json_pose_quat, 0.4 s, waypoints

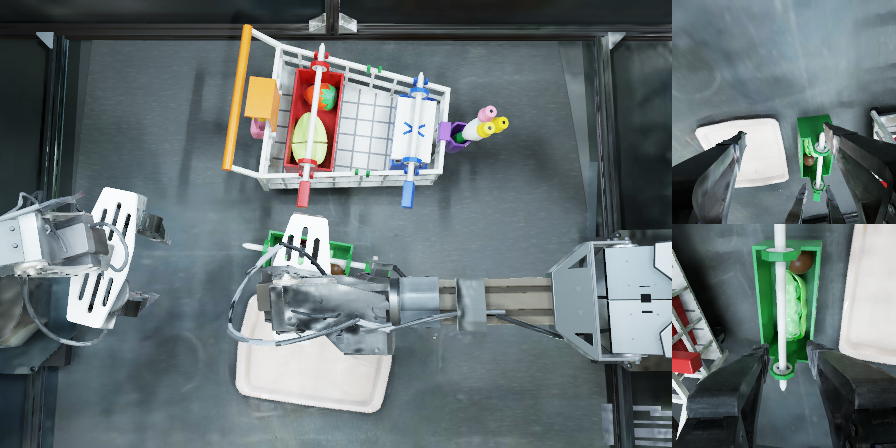R 48 39 112, 24 -4 -97, -96 17 -24, 27. L 41 221 151, -3 -18 -98, 98 -22 1, 61. Camera 0 1 862, 14 -1 -99, 0 -100 1
{"right": {"position": [0.048, 0.039, 0.112], "rotation": [0.080, -0.638, 0.760, -0.090], "gripper": 0.027}, "left": {"position": [0.041, 0.221, 0.151], "rotation": [0.060, 0.777, 0.623, -0.070], "gripper": 0.061}}

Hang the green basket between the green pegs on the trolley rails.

{"right": {"position": [0.054, 0.028, 0.125], "rotation": [0.098, -0.639, 0.763, 0.002], "gripper": 0.028}, "left": {"gripper": 0.062}}
